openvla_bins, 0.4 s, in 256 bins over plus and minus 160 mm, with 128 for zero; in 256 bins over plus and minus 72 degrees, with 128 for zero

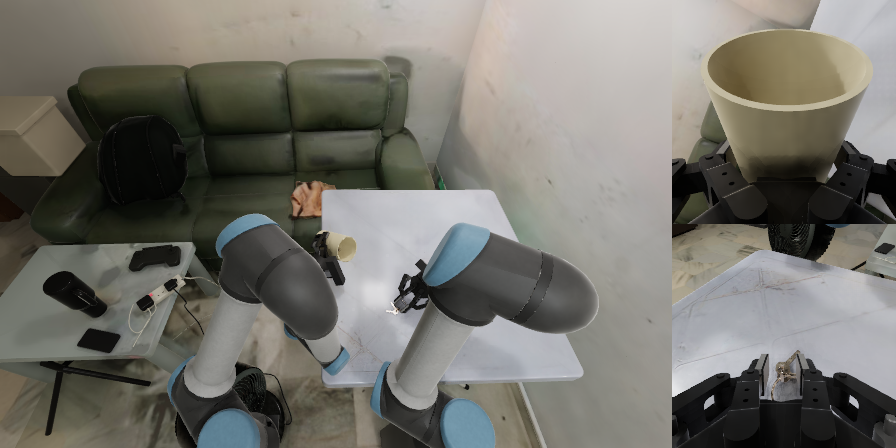R 216 265 991, -67 71 19, -54 -66 53, 26. L -18 69 1021, 29 -54 79, 33 83 44, 80. Camera 1259, 0 -62 -78

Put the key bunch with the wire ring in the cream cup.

128 129 129 128 127 128 1 128 128 128 128 128 128 119
